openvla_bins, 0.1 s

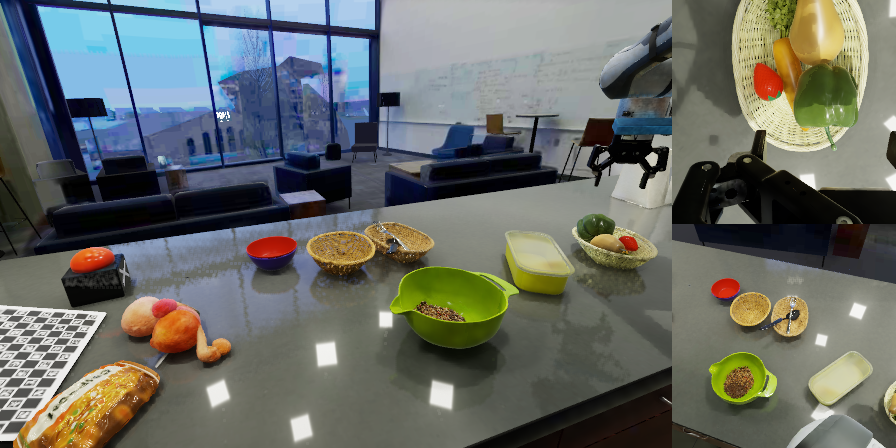R 732 -96 840, 5 93 36, -89 -13 44, 87. Camera 416, -4 -94 -35

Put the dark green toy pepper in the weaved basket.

128 128 129 129 128 128 254
